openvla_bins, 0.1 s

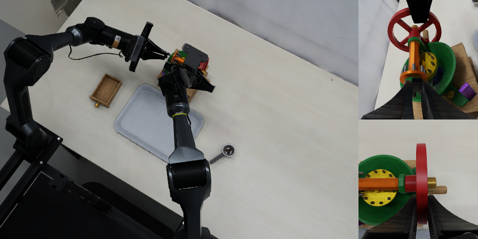R 51 -139 1230, 29 -19 94, 86 48 -17, 10. L -57 -208 1264, 90 26 35, -39 83 40, 10. Camera 1307, 0 -31 -95

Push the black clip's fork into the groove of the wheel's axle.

128 128 128 128 128 128 0 128 127 128 127 128 128 0
